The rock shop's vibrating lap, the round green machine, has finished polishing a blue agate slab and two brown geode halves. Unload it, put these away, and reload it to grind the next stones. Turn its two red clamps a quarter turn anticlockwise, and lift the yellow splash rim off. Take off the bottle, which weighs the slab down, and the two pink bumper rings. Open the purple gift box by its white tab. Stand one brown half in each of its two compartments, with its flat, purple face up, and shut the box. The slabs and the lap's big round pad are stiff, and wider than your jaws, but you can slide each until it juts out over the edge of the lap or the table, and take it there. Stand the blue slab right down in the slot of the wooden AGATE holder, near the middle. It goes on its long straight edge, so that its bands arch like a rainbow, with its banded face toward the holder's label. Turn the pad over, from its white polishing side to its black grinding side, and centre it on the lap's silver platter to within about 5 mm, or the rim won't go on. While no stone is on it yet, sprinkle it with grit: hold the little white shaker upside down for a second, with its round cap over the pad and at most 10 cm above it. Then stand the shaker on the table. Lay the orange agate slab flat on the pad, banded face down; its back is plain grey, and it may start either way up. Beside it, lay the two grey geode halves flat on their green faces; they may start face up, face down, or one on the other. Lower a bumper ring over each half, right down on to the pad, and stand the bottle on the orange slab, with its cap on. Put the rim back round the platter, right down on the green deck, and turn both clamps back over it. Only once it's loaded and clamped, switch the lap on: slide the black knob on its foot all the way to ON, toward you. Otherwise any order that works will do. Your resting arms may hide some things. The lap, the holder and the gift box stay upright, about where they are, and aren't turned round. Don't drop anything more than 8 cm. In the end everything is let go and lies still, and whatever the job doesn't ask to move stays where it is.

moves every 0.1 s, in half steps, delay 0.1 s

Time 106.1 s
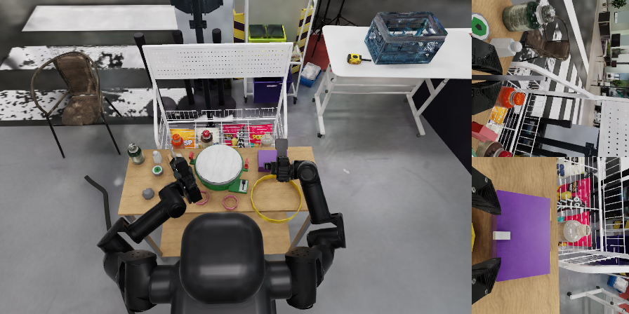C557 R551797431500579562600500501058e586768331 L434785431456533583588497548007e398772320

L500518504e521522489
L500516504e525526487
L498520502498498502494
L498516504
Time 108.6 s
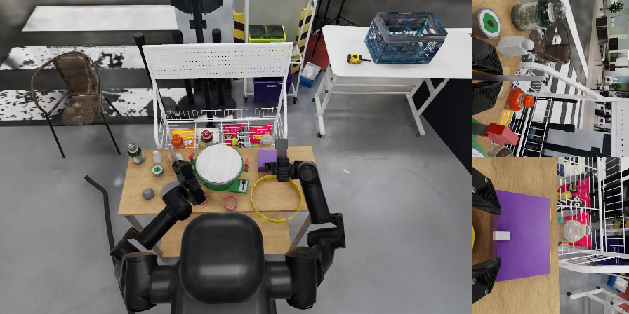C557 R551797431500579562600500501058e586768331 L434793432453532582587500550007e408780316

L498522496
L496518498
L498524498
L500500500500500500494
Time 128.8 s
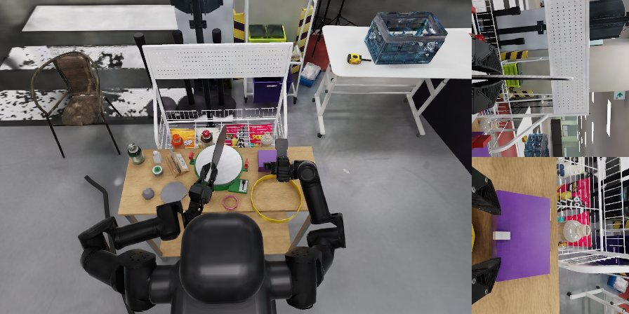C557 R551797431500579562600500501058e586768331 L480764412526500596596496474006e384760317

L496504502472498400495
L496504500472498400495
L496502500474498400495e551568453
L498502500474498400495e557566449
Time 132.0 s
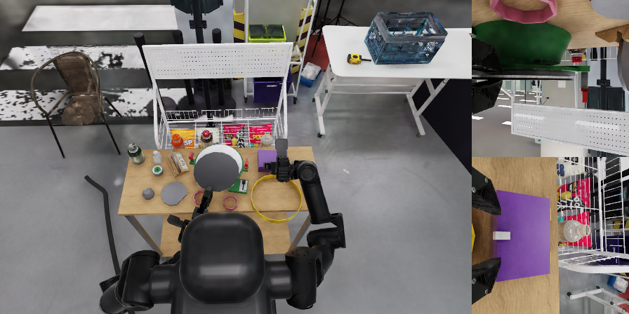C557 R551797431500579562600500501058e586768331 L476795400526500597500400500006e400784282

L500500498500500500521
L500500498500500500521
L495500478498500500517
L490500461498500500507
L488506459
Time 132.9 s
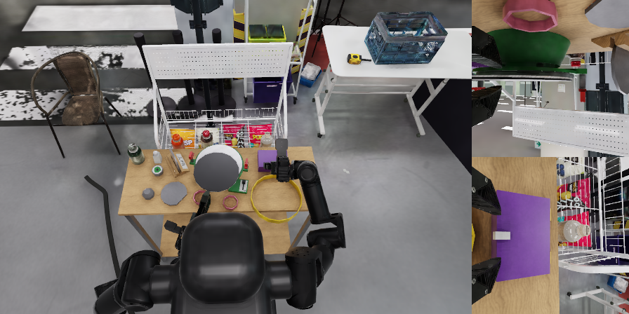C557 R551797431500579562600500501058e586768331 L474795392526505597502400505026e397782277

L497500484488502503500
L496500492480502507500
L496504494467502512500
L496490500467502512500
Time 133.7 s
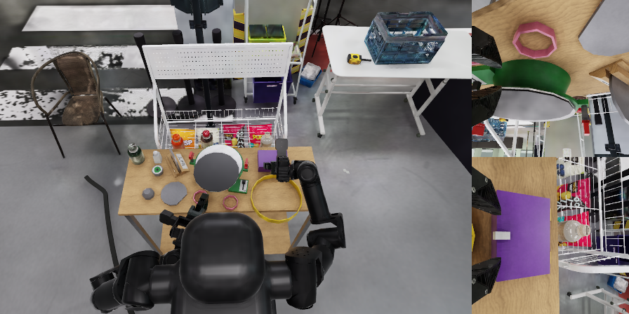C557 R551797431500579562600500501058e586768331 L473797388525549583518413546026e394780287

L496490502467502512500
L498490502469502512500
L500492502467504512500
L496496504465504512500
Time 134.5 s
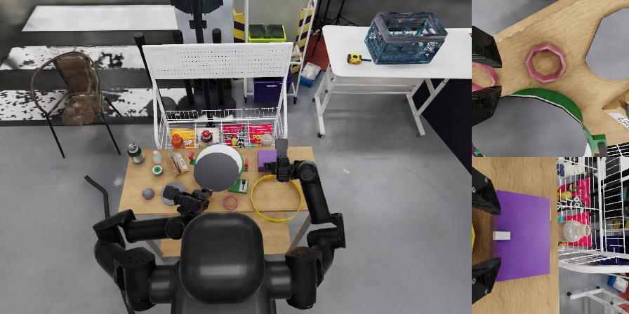C557 R551797431500579562600500501058e586768331 L474797385518588544533452581026e393759329

L483486513469502518500
L494494506467502514500
L492494506467500514500
L492494506465502514500
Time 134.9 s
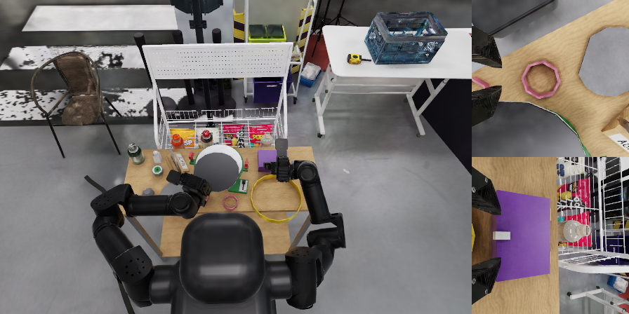C557 R551797431500579562600500501058e586768331 L472796385507598518539481590026e396739343

L492494508465502514500
L493494510481500509500
L493496510
L496502500
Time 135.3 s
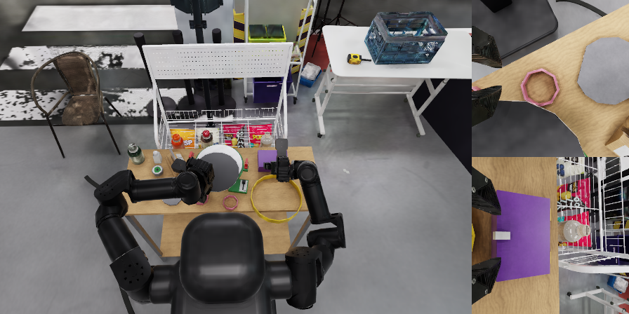C557 R551797431500579562600500501058e586768331 L471795386500600500542500591026e401729349

hold
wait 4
L508502508500498500500
L517502519
L514500529
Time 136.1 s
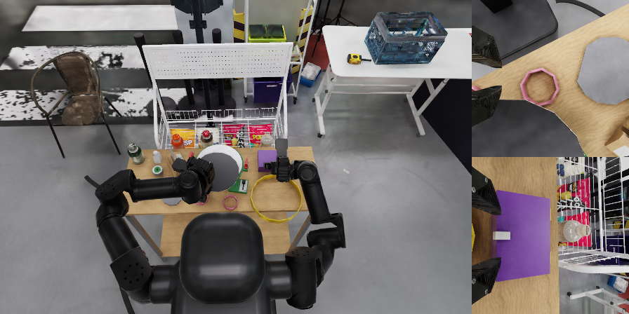C557 R551797431500579562600500501058e586768331 L472795387500600500541501591026e402729350

L506500534
L502498536
L502500532
L503500526
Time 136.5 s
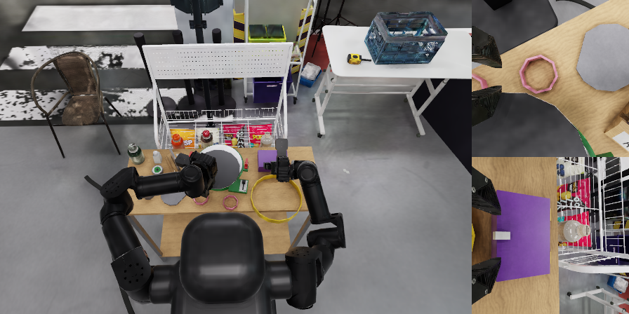C557 R551796431500579562600500501058e586768331 L474796393499600499541501591026e405729351

L501500514
L501500512
L503500514
L503500516
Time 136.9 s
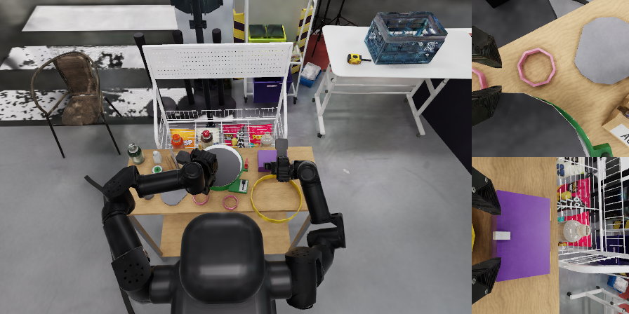C557 R551797431500579562600500501058e586768331 L474796396499600499541501591026e406729352

L503500518
L503500518
L501500512
L500500504
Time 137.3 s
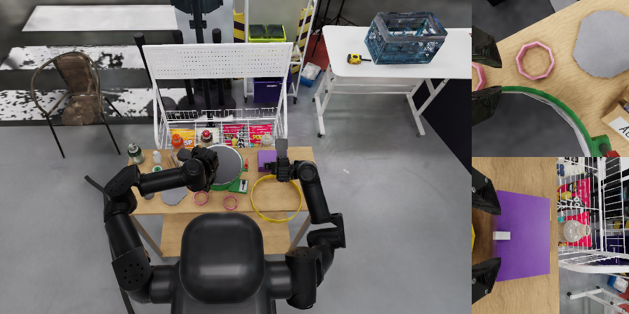C557 R551797431500579562600500501058e586768331 L475796399499600499541501591026e408728353

hold
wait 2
L498476492
L495454480
L509456486502484500500
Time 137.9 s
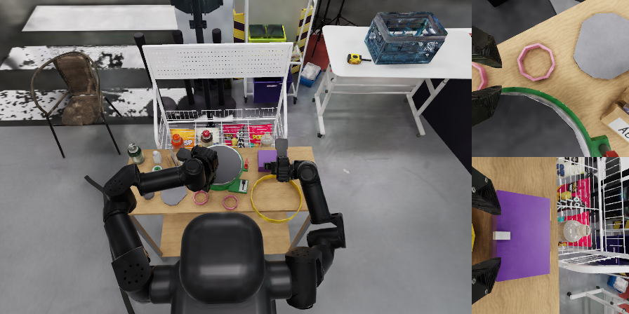C557 R551797431500579562600500501058e586768331 L475793398500600499541501591026e408727353

L523474491502470500500
L535494492500466500500
L532506496500464500500
L530516498500466500500
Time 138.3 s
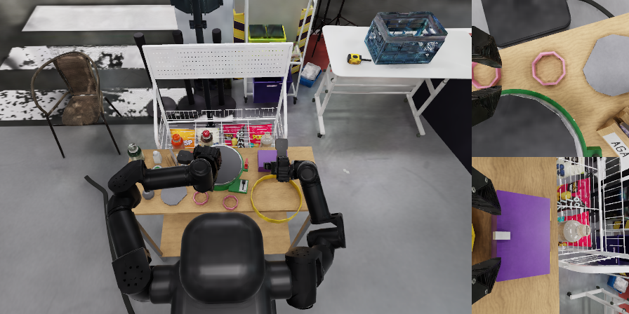C557 R551797431500579562600500501058e586768331 L479788396500600500520500598026e414723355

L528522500500468500500
L516516499500480500500
L504518500500494500500
L498522502
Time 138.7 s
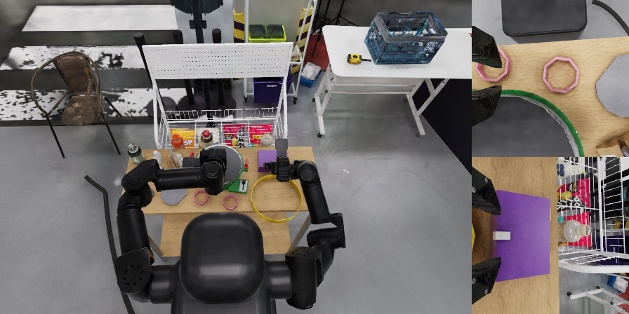C557 R551797431500579562600500501058e586768331 L484791396500600501503499600026e422725358

L500524498
L500520498
L500514500
L500506500
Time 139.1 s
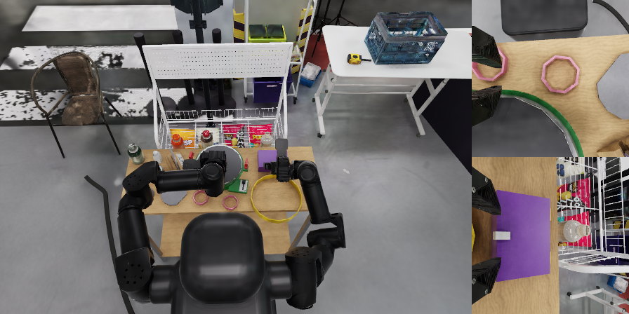C557 R551797431500579562600500501058e586768331 L484795396500600501502499600026e422728357

hold
L502502504
L502502508
L499502512
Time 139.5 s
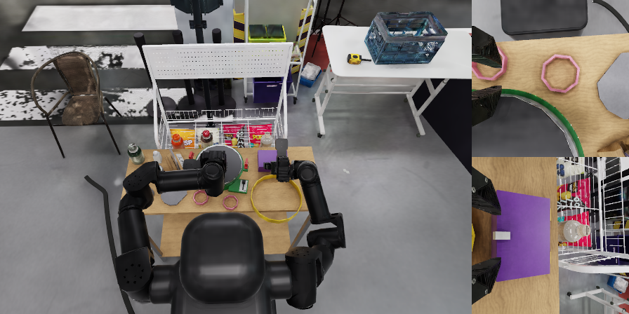C557 R551796431500579562600500501058e586768331 L484795397500600501502499600026e422728357

L499502512
L502502506
hold
hold
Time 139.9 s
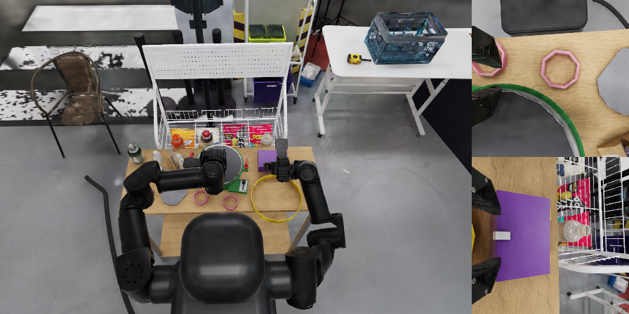C557 R551796431500579562600500501058e586768331 L484795398500600501502499600026e422728358

hold
L501480490
L499458480
L513472487
L524500495500500500500
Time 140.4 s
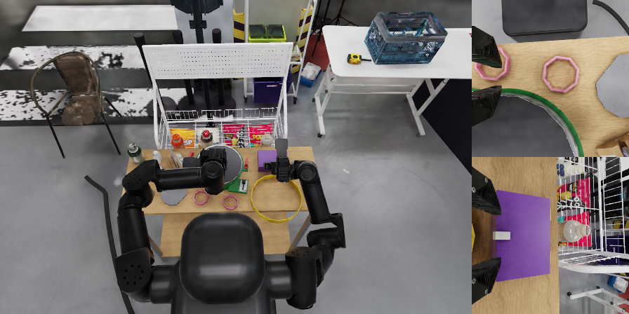C557 R551796431500579562600500501058e586768331 L484791396500600501502499600026e422726358

L518508497
L502514500
L498520502
L498522498
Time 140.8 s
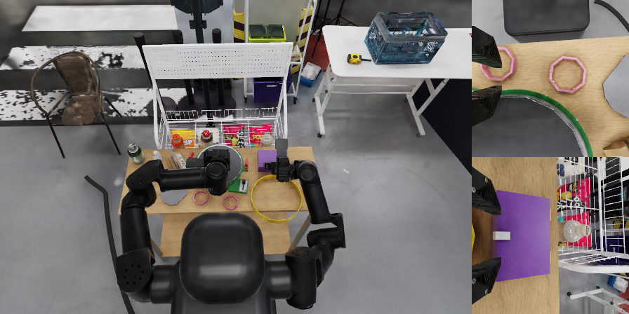C557 R551796431500579562600500501058e586768331 L487792396500600501502499600026e425726358

L500518498
L500510500
L500504500
L498502506
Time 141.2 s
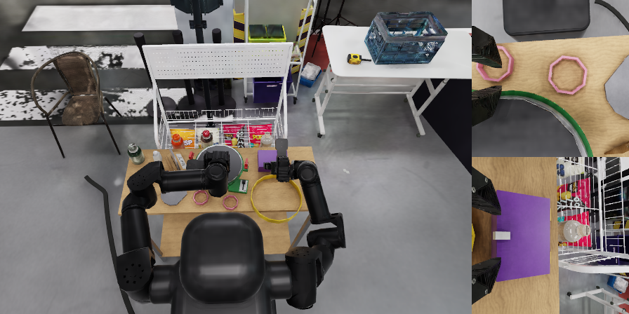C557 R551796431500579562600500501058e586768331 L487795396500600500502500600026e425728358

L497502510
L497502512
L499500514
L502500508
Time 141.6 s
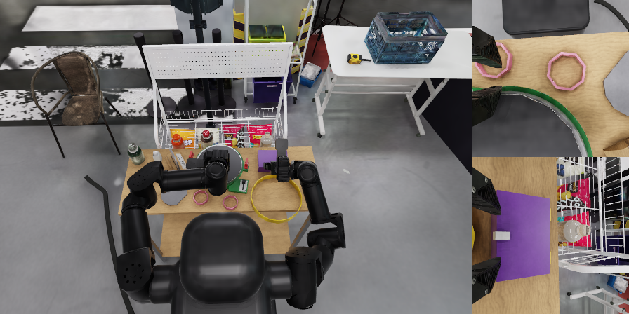C557 R551796431500579562600500501058e586768331 L487795398500600500502500600026e425728358

hold
hold
hold
L501476490
L501452478
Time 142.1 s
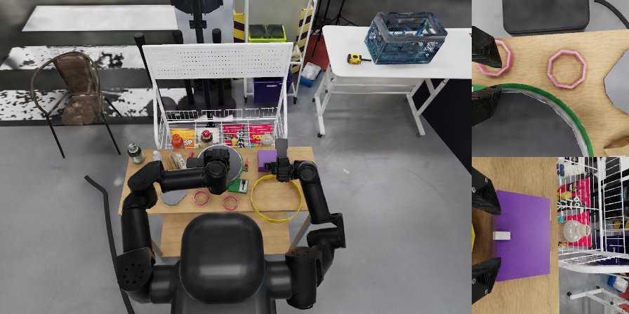C557 R551796431500579562600500501058e586768331 L487795398500600500502500600026e425728358

L505452486502516500500
L506466496504532502500
L506484500504536502500
L508496500506536500500
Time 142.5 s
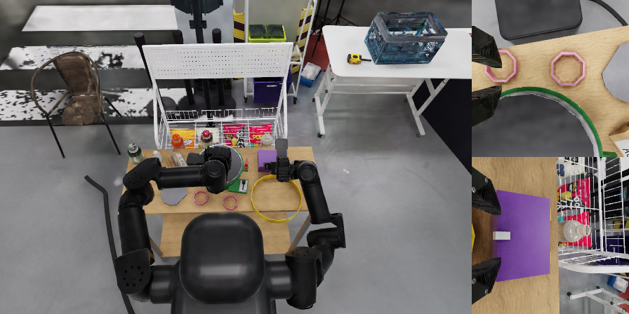C557 R551796431500579562600500501058e586768331 L488787396500600502517498599026e423722358

L506502502506536500500
L506502500504538502500
L506502500504538502500
L506502502506538500500e480514495
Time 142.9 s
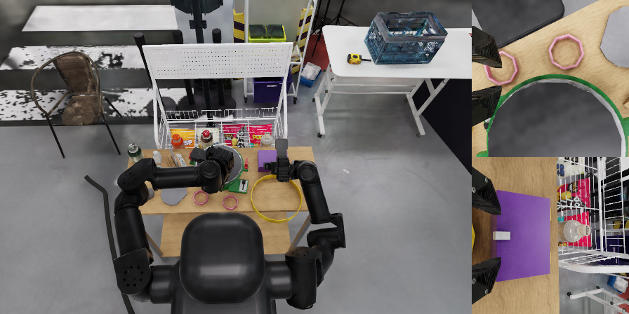C557 R551796431500579562600500501058e586768331 L490787396500600505543495590026e419722357

L508500502506536500500e482516493
L508504496502536502500
L508502500504538502500
L506502506504536500500
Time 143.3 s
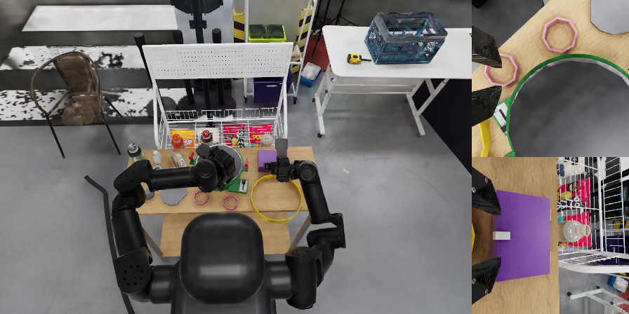C557 R551796431500579562600500501058e586768331 L493788397501600509567492574026e416724356

L504500506504534500500
L504500504506534500500
L506500504506536500500
L506500504506536502500
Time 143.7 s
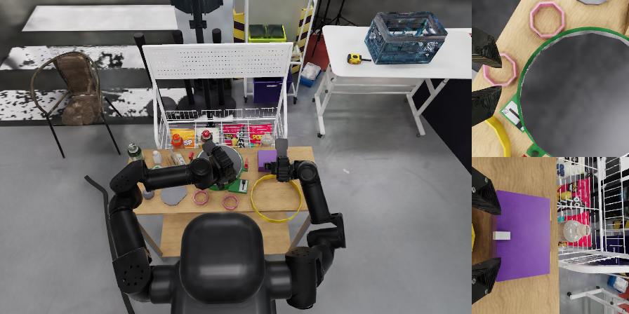C557 R551796431500579562600500501058e586768331 L495788397504599512584490553026e413724355

L504498508506536502500
L504500508504536502500
L504500508504534502500
L506500506506536500500
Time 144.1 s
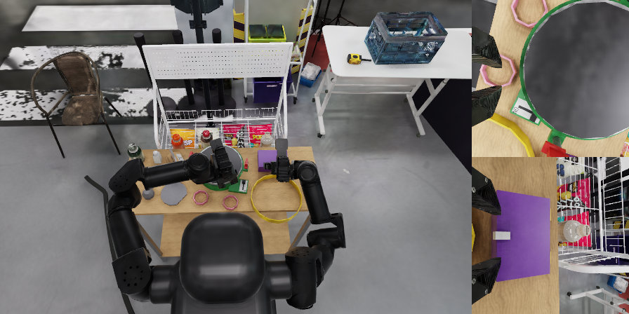C557 R551796431500579562600500501058e586768331 L497789398507599513596490527026e413722355

L508498506506536500500
L506500506506536502500
L508500506506536502500
L506500506506536500500
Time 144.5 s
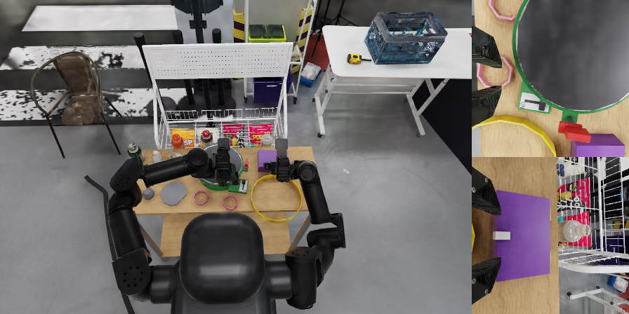C557 R551796431500579562600500501058e586768331 L499789398510598515599490499026e414721356

L506498508506536500500
L506500506504536502500
L508500506506536502500
L506500508506534502500
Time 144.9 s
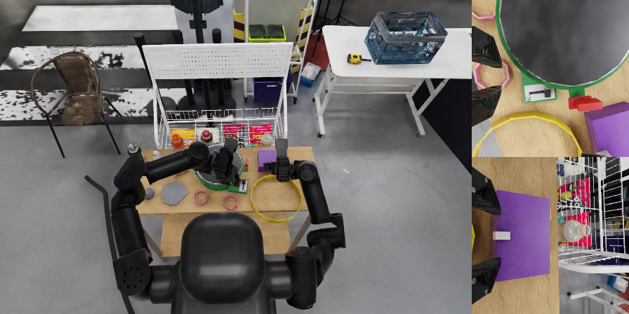C557 R551796431500579562600500501058e586768331 L501789399514598515595490471026e418719357

L508498506506536502500
L508498506506536500500
L508496506504534500500
L508496506504534500500
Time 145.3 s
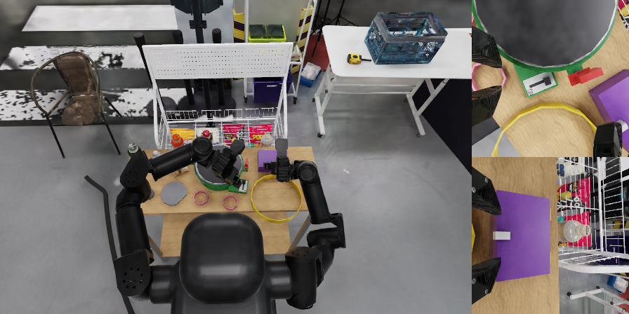C557 R551796431500579562600500501058e586768331 L503790399518597514584493446026e423718358

L510500507506536500500
L508506504506534500500
L508520500502520500500
L504524498
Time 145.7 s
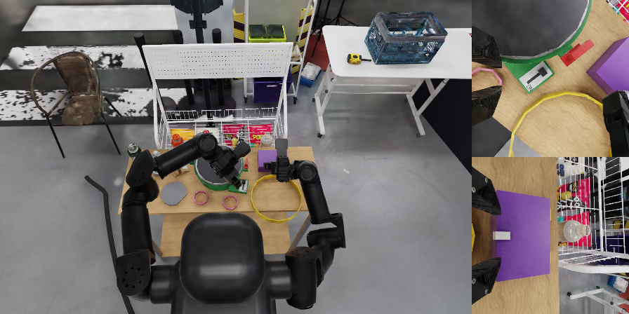C557 R551796431500579562600500501058e586768331 L504791400520597514568496427026e428718359

L500524498e498496500
L500514498e498486500
L496502504
hold
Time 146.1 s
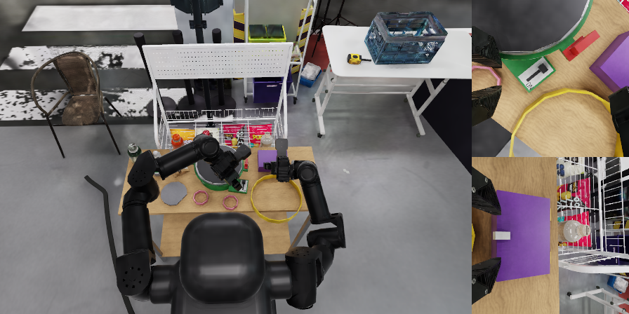C557 R551796431500579562600500501058e586768331 L505795400521597512567495426026e428719359

L496498508
L493498514
L493498514
L493496512
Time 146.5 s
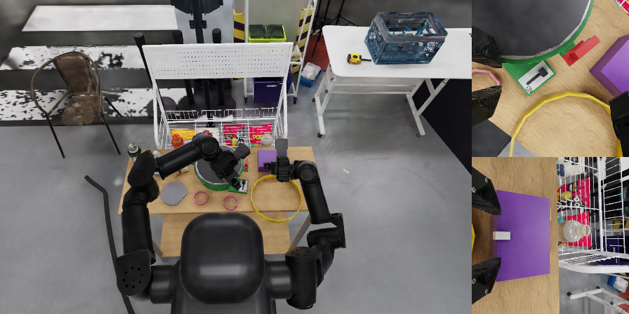C557 R551796431500579562600500501058e586768331 L504796401521597513567496426026e428718359

L493496512e502476500
L493496512e502472500
L493496512
hold
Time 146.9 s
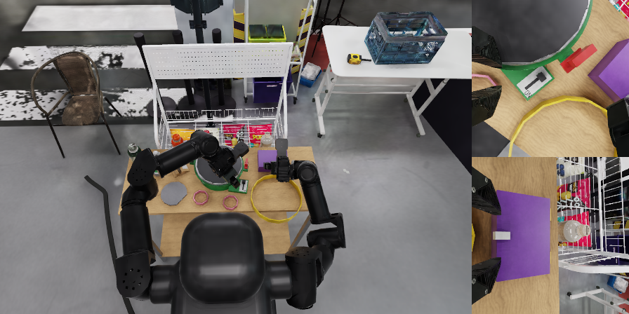C557 R551796431500579562600500501058e586768331 L503795403521597512567495426026e428716359

hold
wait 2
L504478494
L511456485
L480462491502494498500
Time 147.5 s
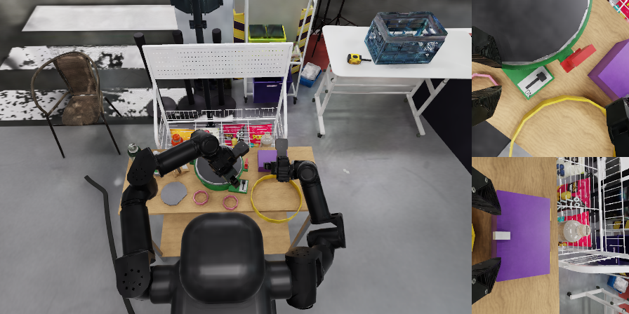C557 R551796431500579562600500501058e586768331 L503792402521597513567495426026e427714359

L444480503504488498500
L440492507504488500500
L450500501504492498500
L442510503504490498500
